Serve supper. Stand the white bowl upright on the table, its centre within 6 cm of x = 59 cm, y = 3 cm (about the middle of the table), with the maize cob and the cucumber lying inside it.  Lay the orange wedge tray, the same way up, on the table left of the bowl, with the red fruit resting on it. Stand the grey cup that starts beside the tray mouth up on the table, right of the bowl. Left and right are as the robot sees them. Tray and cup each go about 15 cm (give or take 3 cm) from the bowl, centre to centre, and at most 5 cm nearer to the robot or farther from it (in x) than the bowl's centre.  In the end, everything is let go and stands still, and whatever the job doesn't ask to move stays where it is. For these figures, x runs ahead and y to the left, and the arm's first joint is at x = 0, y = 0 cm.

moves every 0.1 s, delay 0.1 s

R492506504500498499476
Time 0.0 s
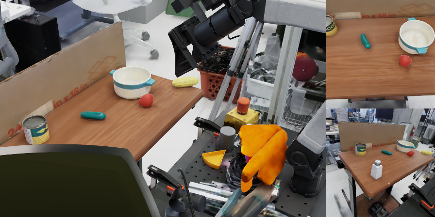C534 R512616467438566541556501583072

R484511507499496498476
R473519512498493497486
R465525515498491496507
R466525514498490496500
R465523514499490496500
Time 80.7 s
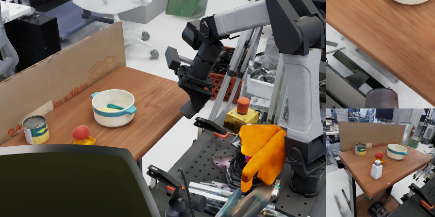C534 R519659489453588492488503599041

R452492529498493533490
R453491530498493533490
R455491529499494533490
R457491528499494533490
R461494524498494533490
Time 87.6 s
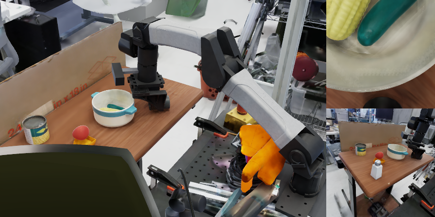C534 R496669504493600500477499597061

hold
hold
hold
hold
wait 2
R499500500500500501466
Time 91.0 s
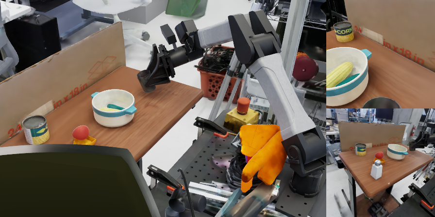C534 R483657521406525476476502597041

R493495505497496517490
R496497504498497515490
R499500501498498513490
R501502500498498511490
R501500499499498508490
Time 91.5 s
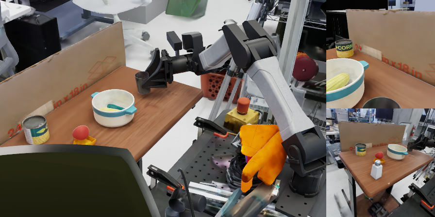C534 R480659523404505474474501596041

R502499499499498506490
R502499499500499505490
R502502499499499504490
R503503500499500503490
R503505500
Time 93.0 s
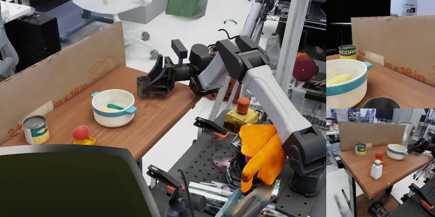C534 R481662522404495472472500596041

hold
hold
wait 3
R499500500500499500528
R499500500500499500528
R500500500500499499524
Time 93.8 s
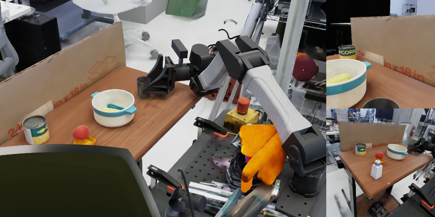C534 R481662523404495472472500596055

hold
hold
hold
hold
hold
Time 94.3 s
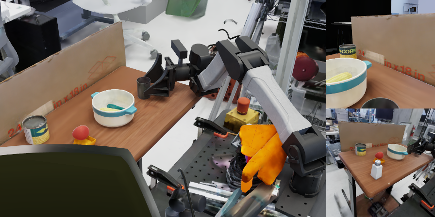C534 R481663522404495471471500596068

R500498499
R500491499500501499500
R500483499501502498500
R499471501502504496500
R497457505505506495500
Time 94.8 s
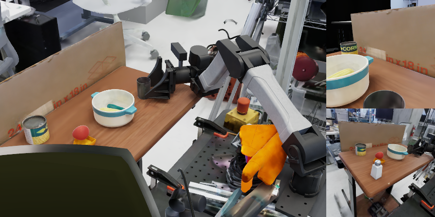C534 R482665521404498472472505596068

R497452509507511493500
R497457509507516489500
R498471502504519485500
R498483495501521482500
R501493481499522481500
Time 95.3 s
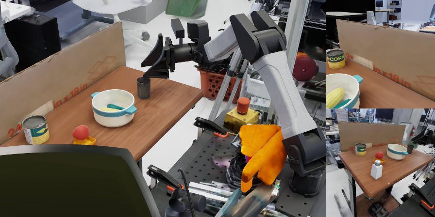C534 R482647523401509486486499599068

R504495472498523480500
R507495466499522481500
R507490467500521483500
R507490474501518486500
R509492474500518486500
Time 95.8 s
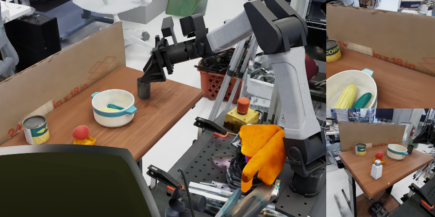C534 R483644508405531506508503600068

R511494472499519486500
R511497472497518486500
R510494469496518486500
R511493471496519487500
R513496473495518487500
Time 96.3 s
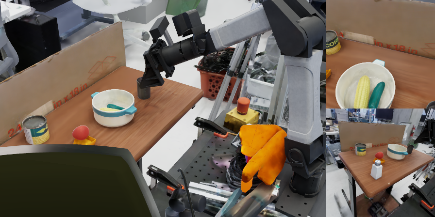C534 R485641495414546521524500597068

R513498476495518488500
R512499482494517488500
R512500485495516489500
R510498488495514491500
R506492494498512495500
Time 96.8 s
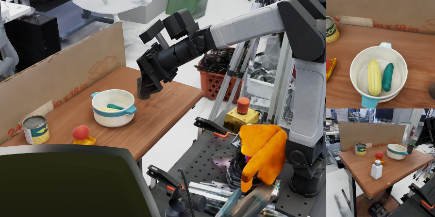C534 R488642484426561529537502593068

R503485497499510498500
R501482497500509499500
R500481496500509499500
R499481495500508499500
R499483494500508499500
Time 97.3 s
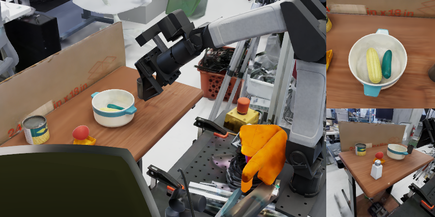C534 R490643481434568532545502589068

R499484496500508500500
R499485499501506501500
R498484501501505502500
R497483503502504503500
R495483503503503504500
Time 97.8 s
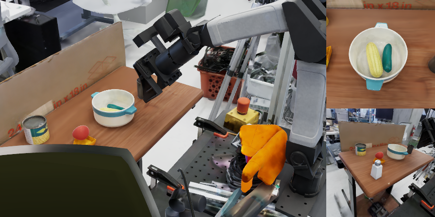C534 R491643479438571534550501587068

R495483503503503504500
R495485502503502504500
R495488502502501503500
R497495501
R498500501
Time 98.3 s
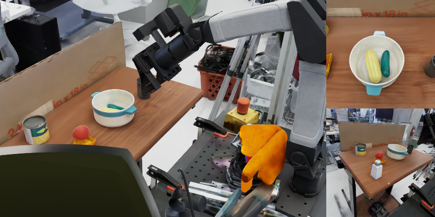C534 R490638479437568537552501586068

R500502500
R500502500
R500502500
R500502500
R500502500
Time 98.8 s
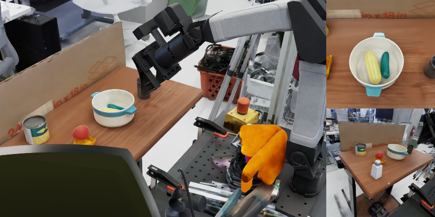C534 R490638480437568538552501585068

R500502500
R500502500
R500502500
R500502500
R500502500
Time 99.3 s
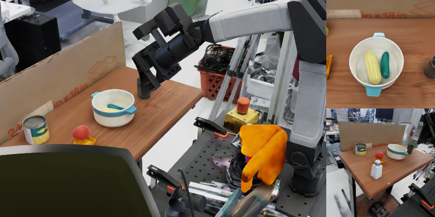C534 R490638480437568538552501585068

R500502500
R500502500
R500502500
R500502500
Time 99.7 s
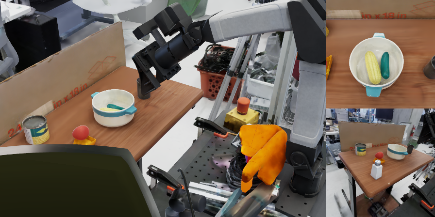C534 R490638480437568538552501585068

R500502500
R500503500
R500503500
R500503500
R501503500
R501503500
R501503500
R501503500
R501503500
R501502500
done
